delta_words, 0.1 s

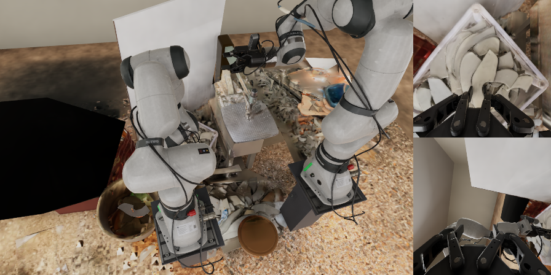R 76 699 912, -99 0 -16, -3 98 20, 78. L -123 1172 830, 5 98 17, 97 -9 23, 32. Camera 990, 1 81 59, 100 -1 0

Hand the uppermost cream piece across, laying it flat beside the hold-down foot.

R right 0 tipaway 0 close 1 L left 1 up 5 near 1 tipaway 0 close 32
